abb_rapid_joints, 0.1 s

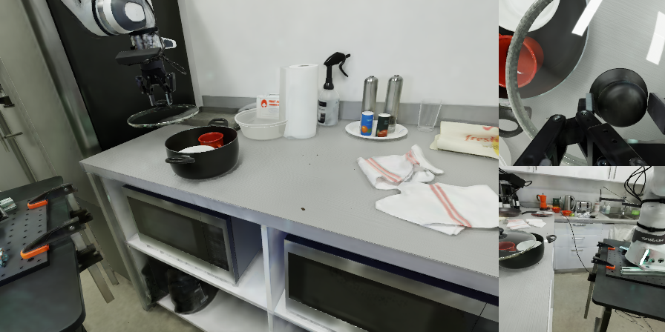R joints 1 19 24 -118 -14 135 -12, 540 239 212, 2 -1 -100, -72 70 -2, 53. Camera 265 -669 390, 50 74 -45, 80 -60 -8
MoveAbsJ [1.1,18.6,23.8,-117.8,-13.7,135.2,-12.4], vmax, fine, tool0;
g_MoveTo 52.5;

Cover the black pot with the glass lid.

MoveAbsJ [-2.7,16.0,23.1,-118.3,-10.5,133.0,-17.4], vmax, fine, tool0;
g_MoveTo 12.2;
